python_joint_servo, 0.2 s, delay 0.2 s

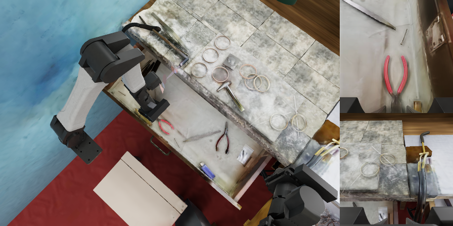R joints 8 79 35 9 6 5, 360 -266 70, 82 1 -57, 1 -100 -1, 31. L joints -6 139 47 5 40 82, 263 202 -195, -4 -64 -77, -100 0 5, 34. Camera 149 -7 755, 18 17 -97, 68 -74 -1
right.servo_j([0.148, 1.382, 0.611, 0.155, 0.112, 0.089])
right.gripper.move(0.031)
left.servo_j([-0.113, 2.434, 0.817, 0.090, 0.692, 1.429])
left.gripper.move(0.034)

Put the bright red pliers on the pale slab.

left.servo_j([-0.113, 2.437, 0.821, 0.081, 0.693, 1.429])
left.gripper.move(0.005)
